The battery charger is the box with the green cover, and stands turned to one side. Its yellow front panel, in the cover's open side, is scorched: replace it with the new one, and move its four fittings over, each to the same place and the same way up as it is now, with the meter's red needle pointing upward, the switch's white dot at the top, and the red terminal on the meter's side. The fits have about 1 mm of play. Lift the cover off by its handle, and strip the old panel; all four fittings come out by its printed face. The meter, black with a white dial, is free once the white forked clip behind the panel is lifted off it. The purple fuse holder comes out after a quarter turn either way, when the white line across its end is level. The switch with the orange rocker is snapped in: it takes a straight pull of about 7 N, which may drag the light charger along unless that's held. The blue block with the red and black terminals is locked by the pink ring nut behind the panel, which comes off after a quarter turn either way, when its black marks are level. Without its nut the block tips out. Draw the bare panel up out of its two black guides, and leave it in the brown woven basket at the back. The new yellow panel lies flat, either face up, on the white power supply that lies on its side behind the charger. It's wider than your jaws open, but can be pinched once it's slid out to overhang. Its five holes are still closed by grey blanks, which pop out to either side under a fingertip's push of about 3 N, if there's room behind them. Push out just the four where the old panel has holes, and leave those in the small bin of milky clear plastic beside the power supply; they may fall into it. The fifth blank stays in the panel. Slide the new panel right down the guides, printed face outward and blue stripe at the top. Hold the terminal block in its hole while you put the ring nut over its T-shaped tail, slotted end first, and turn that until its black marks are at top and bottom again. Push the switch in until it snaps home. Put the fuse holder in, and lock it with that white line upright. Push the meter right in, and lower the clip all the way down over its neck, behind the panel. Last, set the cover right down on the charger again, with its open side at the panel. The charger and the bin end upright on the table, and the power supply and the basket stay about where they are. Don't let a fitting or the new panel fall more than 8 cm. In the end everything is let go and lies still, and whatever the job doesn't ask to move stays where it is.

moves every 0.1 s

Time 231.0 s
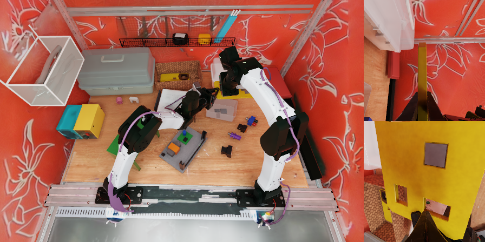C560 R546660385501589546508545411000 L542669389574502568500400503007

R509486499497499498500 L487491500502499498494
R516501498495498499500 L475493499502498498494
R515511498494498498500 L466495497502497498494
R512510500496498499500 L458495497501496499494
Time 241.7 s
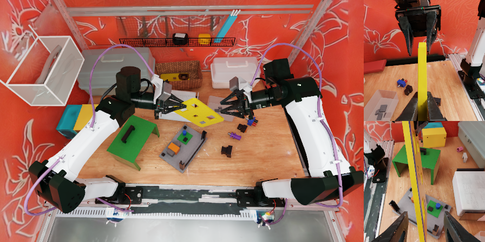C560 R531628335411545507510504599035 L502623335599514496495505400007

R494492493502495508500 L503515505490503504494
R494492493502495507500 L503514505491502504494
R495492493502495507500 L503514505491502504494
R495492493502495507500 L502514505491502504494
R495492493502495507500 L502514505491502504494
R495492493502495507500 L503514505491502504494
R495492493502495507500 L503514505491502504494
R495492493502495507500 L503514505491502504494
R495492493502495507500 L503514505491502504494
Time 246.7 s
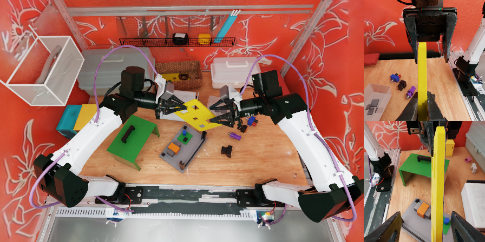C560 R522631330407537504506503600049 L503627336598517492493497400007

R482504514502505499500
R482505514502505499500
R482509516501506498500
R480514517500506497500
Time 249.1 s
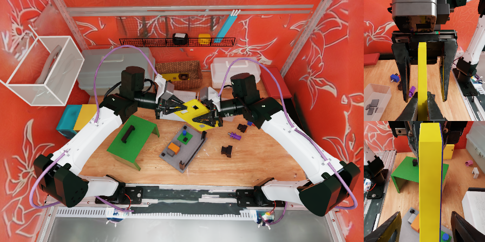C560 R508636334407537505506502600049 L503627336598517492493497400007

hold
hold
R500501501500502499460
R500501501500502499460
R500501501500502499466
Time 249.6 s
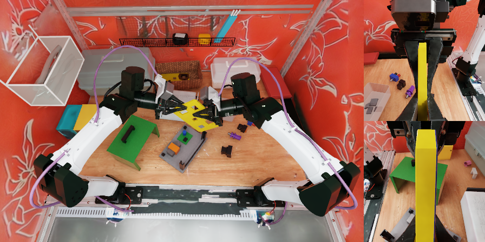C560 R508636334407537506507502600008 L502627337598517492493496400007

R500501500499501499490 L501498500
R500501500500501499493 L501498499
R501501501501501499493 L501498500
R501501501501501499493 L501498500
L501498500
L501498500
L501498500
L501498500
L501498500
L500498501
L500498501
L500498501
L500498501
L500498501
L500498501
L500498501
L500498501
L500498501500499500540
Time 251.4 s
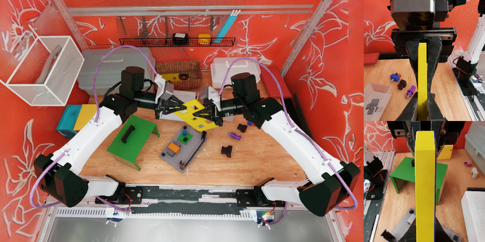C560 R508636334407537506508502600007 L503627337598517492493497400010

L500498501500500500540
L500499500500500500540
R498494496500498502493 L499505499498500502512
R497492496500497503493 L499510498496500503508
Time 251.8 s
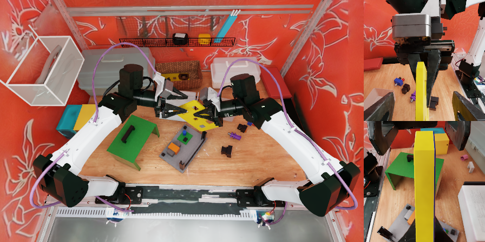C560 R509638335409540509511502599007 L503624337599515493493501400054

R497492496500497503493 L499510498495500503500
R498492496500497503493 L499511498495500503500
R498492496500497503493 L499511498495500503500
R498492496500497503493 L499511498495500503500
R497492496500497503493 L499511498495500503500
R497492496500497503493 L499511498495500503500
R497492496500497503494 L499511498495500503500
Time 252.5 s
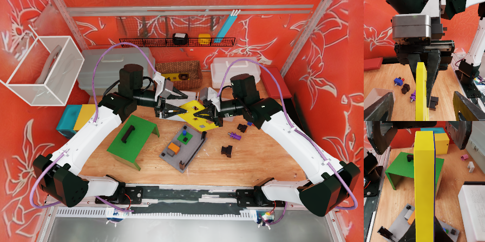C560 R509639335409540509511502599007 L503624337599515493493500400055

R497492496500497503493 L499510498496500503500
R497492496500497503493 L499509499497500502500
R498492497500497503493 L499507500
R498492496500497503493 L500506500
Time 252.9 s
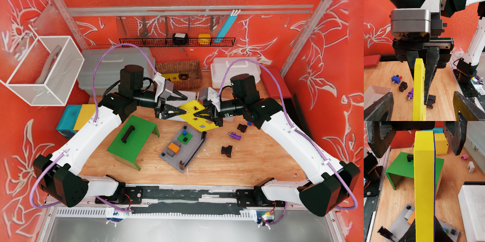C560 R509638335409540509511502599007 L503625337598516492493498400055

R497492496500497503493 L500506500
R494500497488504498493 L500506500
R492508499476511493493 L500506500
R491516500465519488494 L500506500
R492521505460526485493 L500506500
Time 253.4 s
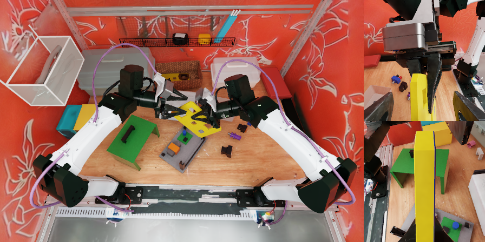C560 R506642334412548506518520596007 L503625337598516492493498400055

R496524505459531482493 L486501501
R499526504459535481493 L472496500500499501500
R502525503461538479493 L464500503
R504525501462540478493 L462504504501500501500
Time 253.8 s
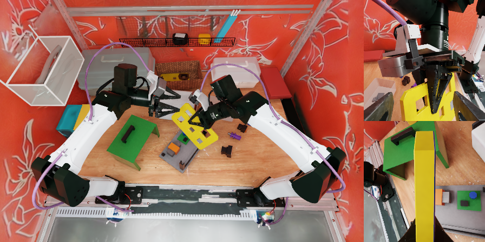C560 R504649333426566508549546574007 L495626340598518496497496400055

R507524500465542478493 L465533502501501506500
R510524499468544477493 L468562503501500512500
R514523497472547476493 L465587497500502515500
R516521497475549475493 L461600489500504517500
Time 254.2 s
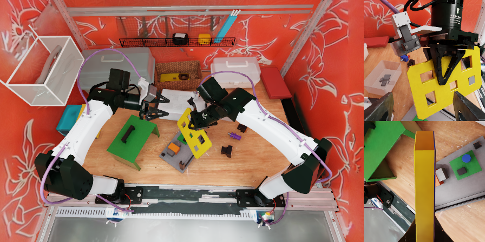C560 R505657331446584509580548536007 L485640342596526498499497400055

R519517496480551475493 L458597476500507516500
R522515496484553474493 L458588466501510514500
R524512496491554474493 L465566460501512510500
R526509496496555474493 L472550458501513507500
